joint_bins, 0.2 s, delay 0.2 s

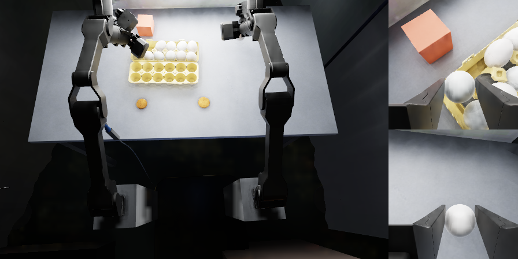R joints 0 146 133 -40 -3 -5, 634 -232 74, 60 7 -80, 11 -99 0, 32. L joints -1 145 133 -46 21 37, 608 175 79, 49 -37 -79, -67 -73 -7, 32. Camera -10 -16 841, 30 -2 -95, -5 -100 0

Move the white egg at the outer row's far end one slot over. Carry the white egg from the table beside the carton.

128 129 131 126 128 128 84 126 128 128 128 127 126 80
